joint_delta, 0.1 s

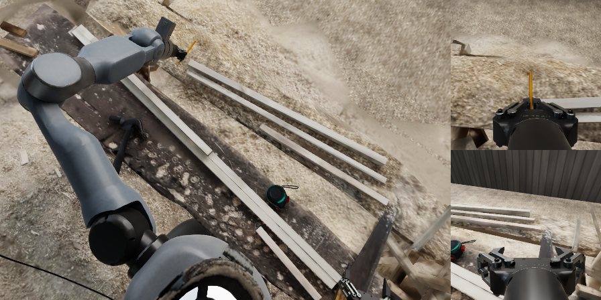R joints -117 70 70 136 26 -28 -30, 311 -328 185, 80 23 -55, 29 -96 2, 103. L joints 127 21 -57 -73 -114 23 0, 546 587 84, 49 5 -87, 13 -99 1, 7. Camera 123 46 1211, 20 16 -97, 63 -77 0

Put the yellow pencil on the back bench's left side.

L568532490562462470520493
